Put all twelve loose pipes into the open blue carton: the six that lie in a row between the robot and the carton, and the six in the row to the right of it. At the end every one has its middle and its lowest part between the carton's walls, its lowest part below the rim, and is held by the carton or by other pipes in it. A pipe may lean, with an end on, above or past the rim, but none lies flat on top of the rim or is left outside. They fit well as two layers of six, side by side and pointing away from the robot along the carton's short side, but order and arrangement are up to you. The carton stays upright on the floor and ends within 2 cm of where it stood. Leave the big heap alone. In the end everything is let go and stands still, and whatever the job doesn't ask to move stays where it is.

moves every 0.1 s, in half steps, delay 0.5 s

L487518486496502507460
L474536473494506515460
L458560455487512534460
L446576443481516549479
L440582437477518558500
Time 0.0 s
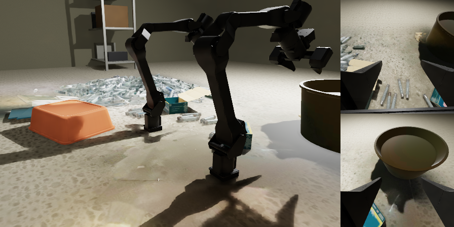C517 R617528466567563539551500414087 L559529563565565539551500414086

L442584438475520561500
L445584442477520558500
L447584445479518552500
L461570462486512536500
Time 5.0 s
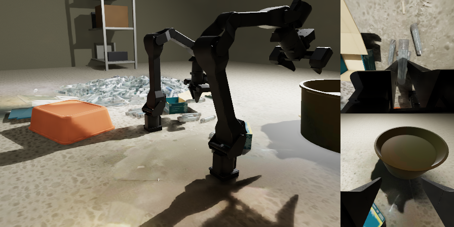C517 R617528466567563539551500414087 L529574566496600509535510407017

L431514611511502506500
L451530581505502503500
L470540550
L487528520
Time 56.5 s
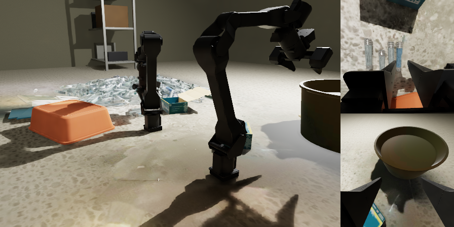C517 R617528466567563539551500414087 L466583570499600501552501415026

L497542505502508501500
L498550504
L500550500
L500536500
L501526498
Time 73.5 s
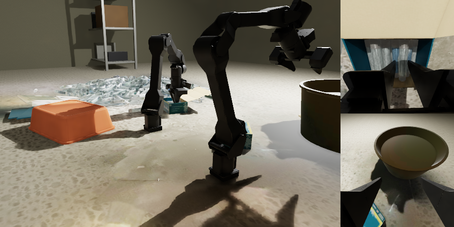C517 R617528466567563539551500414087 L508588594499600501533502405027

L378480500502498501500
L352502499501496503500
L356508499501496503500
L357514498499496502500
L357516498499496502500
L384516498
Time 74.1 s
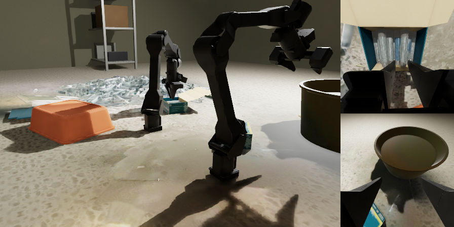C517 R617528466567563539551500414087 L495580594499600501533501406027

L410512500501498503500
L456506502
L486502502
hold
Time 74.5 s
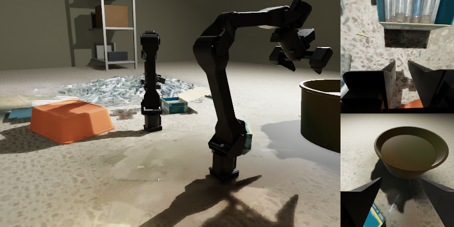C517 R617528466567563539551500414087 L466582593499600501537501407027

hold
hold
hold
L500520500
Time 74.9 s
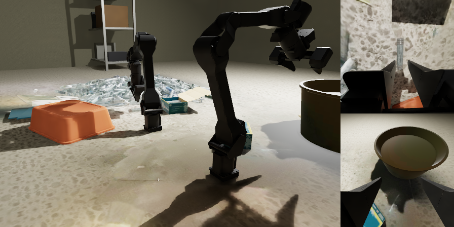C517 R617528466567563539551500414087 L455583593499600501537502407027

L499540502501498498500
L500550500
L500548500
L500540500
L500532500
L500520500
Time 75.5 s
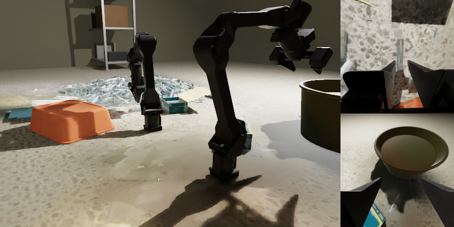C517 R617528466567563539551500414087 L455587593499600501537502407027

L502514501
L500506500500500500483
L500504500500500500483
L500502500500500500493
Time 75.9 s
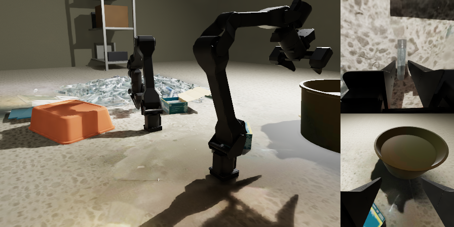C517 R617528466567563539551500414087 L455595593499600502538502407027

L500500500500500500494
L500500500500500500494
L500500500500500500494
L517468502500500500504
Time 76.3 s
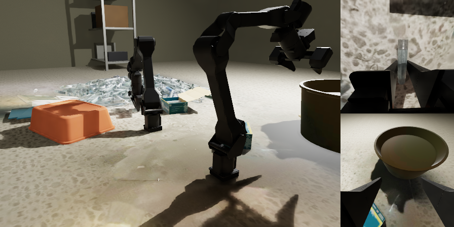C517 R617528466567563539551500414087 L455597593499600502538502407017

L533436501
L579420509
L615424513501502498500
L637434515501506498500
L639440514499506497500
L643456516499504497500
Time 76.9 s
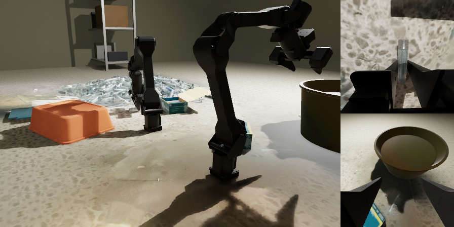C517 R617528466567563539551500414087 L458591594499600502538502407017

L645466517499504497500
L610504514
L572532508
L529528504
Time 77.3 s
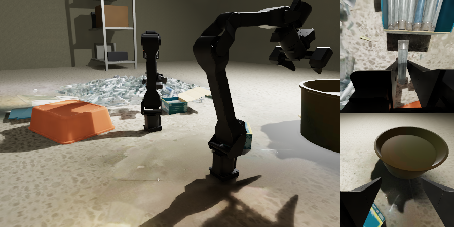C517 R617528466567563539551500414087 L483578597499600502534502406017

L508508502
hold
hold
hold
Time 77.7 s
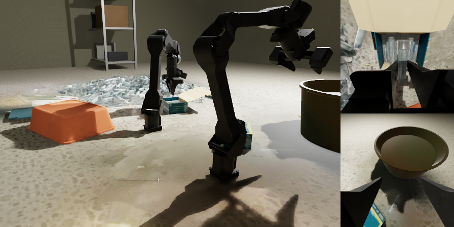C517 R617528466567563539551500414087 L505578599500600501533501406017

hold
L500508500
L498518499502502501500
L498530499
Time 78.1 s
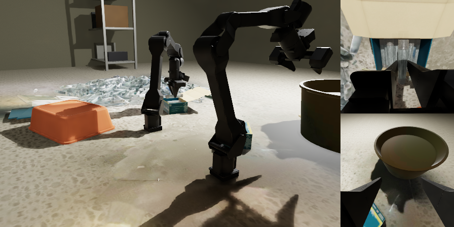C517 R617528466567563539551500414087 L506579599499600501534501406017

L500534500
L502528501
L500520500
L500508500498500499514
L498504499498500499511
